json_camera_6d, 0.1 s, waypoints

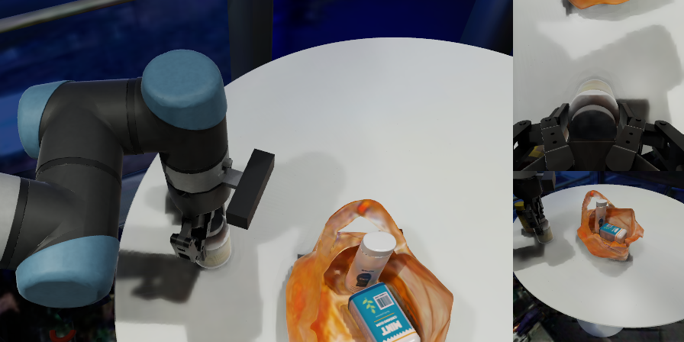R -67 82 753, 0 57 82, -34 78 -53, 59. Camera 730, 0 -56 -83
{"arm": {"position": [-0.067, 0.082, 0.753], "rotation": [0.940, 0.280, -0.195, -0.341, 0.776, -0.531], "gripper": 0.059}}

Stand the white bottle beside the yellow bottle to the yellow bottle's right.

{"arm": {"position": [-0.061, 0.067, 0.730], "rotation": [0.940, 0.284, -0.188, -0.340, 0.776, -0.531], "gripper": 0.072}}
